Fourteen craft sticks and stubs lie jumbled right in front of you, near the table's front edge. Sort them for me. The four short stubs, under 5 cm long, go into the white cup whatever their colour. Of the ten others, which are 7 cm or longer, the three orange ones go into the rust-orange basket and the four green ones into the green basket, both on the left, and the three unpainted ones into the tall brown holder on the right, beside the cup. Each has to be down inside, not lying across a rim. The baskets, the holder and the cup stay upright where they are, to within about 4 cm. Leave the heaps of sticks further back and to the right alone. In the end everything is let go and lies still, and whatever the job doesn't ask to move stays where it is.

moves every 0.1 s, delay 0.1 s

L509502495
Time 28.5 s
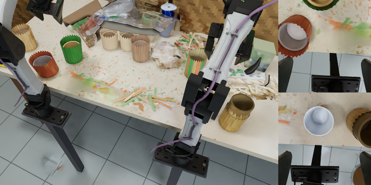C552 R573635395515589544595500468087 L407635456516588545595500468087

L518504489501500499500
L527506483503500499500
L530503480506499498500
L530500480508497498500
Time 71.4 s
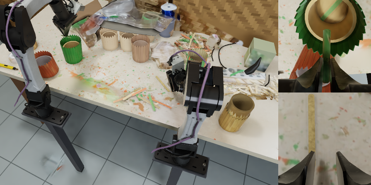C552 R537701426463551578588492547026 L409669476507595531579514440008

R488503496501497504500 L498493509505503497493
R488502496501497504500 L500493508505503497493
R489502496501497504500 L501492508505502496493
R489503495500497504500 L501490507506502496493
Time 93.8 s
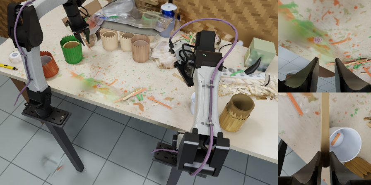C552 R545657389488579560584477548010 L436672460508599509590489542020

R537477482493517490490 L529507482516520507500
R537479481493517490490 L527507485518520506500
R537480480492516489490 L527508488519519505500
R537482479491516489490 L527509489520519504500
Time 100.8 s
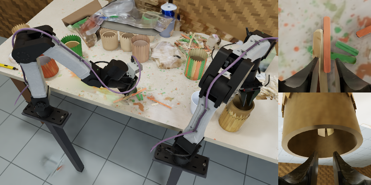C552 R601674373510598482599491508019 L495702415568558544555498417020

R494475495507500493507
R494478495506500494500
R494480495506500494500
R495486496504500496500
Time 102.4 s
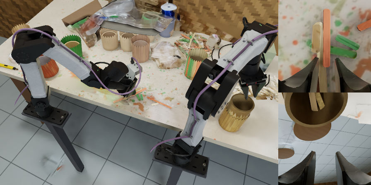C552 R599659371525597497597475506025 L494704414566561544556498417020

R496496497 L505494500
R496497497 L505494501
R497499498 L504495501
L502497500
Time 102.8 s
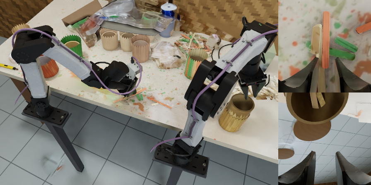C552 R598658370525597498597475506025 L495703414566560545558498418020

hold
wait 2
L503492499501507500500
L506485498501515500500
L511481496502522501500
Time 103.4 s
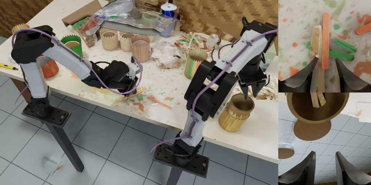C552 R598658370525597498597475506025 L495702414567560544556498417020

L514482495502526501500
L515488495502528502500
L515494492502530503500
L516497490502531503504
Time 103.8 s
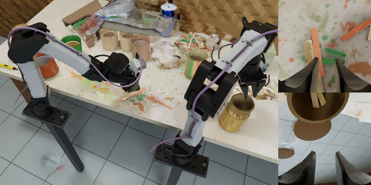C552 R598658370525597498597475506025 L500695413575558531539499408020

L517500489502532503500
L516508489502532504505
L515515489502532505500
L513519488502532506500
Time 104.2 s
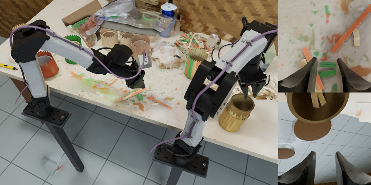C552 R598658370525597498597475505025 L507690412581557512513502401024

L513519488502532505500
L513519488502532504500
L513521489501532503500
L511524489500531503500
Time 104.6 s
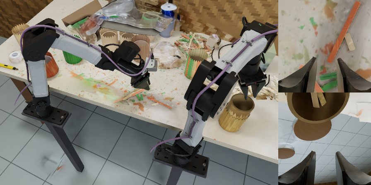C552 R598658370525597498597475505025 L513691410581559493487506401025

L508526490500528503500
L503525490499525503500
L500524491499520503505
L498523492498516502505
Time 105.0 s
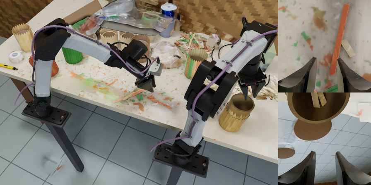C552 R598658370525597498597475505025 L517694408577560476465508407026

L498523494498513502500
L498524495497512502500
L499524496497511503500
L498522497497510502500
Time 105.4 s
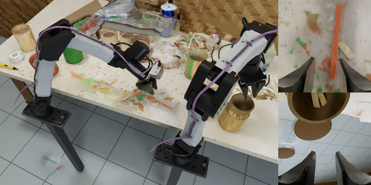C552 R598658370525597498597475505025 L519697407574560470456509411029

L497519498497508502500
L495517498497506502500
L495516498496505502500
L495516498496504503500
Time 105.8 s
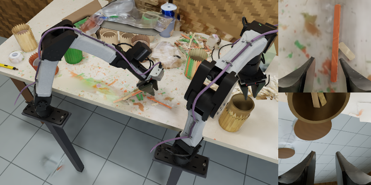C552 R598658370525597498597475505025 L519698406573560467453510413029

L495516499496504503500
L495514499497503503500
L496508498498502502500
L498502498
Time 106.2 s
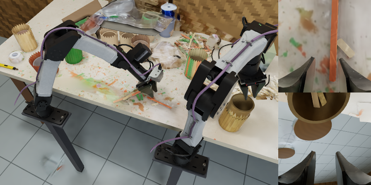C552 R598658370525597498597475505025 L518701406570561464450506413029

L500500498
hold
hold
hold
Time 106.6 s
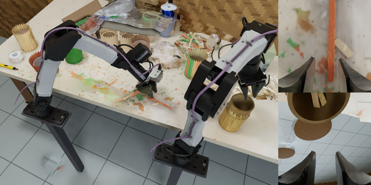C552 R598658370525597498597475505025 L518702406570561463449506414029

L498511500499500502500
L496521500498500504500
L495527499498500506500
L495527500498499506500
L496518501499499504500
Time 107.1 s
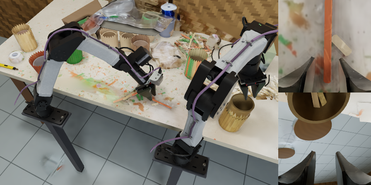C552 R598658370525597498597475505025 L517708405567564461449502414029

L498511501
L498508501500499502489
L498508501500499502489
L498508502500499502492
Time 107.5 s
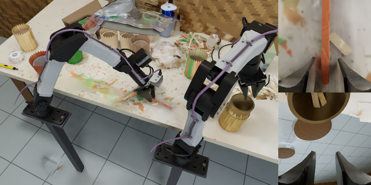C552 R598658370525597498597475505025 L516710405566564460449500414023

L498508502
L498508502
L497508502
L497508502501499502482
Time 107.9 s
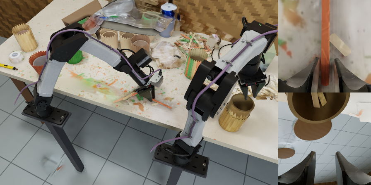C552 R598658370525597498597475505025 L517710405566564460448500414019

L497508502501499502482
L497507503501499502492
L497508503501498502492
L497507503501498502492
L497507502
L497507502
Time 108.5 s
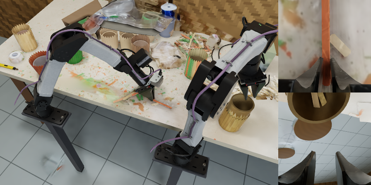C552 R598658370525597498597475505025 L517710405566563460448500415009

R494502504501496500500 L500492503502499498492
R487504508502493501500 L503477504503499495492
R488502508502493500500 L503477504503499495492
R487502512504491500500 L498463505504497495492
